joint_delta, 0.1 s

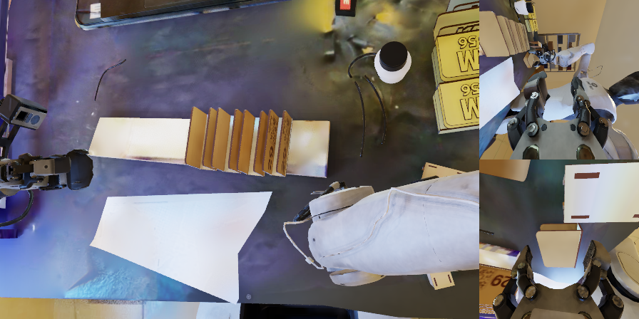R joints 28 -57 -60 -130 154 4 -48, 232 -191 27, 3 -7 -100, -97 -25 -1, 103. L joints 162 18 -125 -96 -90 -49 -63, 327 207 238, 10 -100 0, -1 0 100, 44. Camera 235 -201 859, 14 25 -96, -1 -97 -26

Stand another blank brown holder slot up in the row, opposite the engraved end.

R466502505516483498496498 L500500500500500500500501
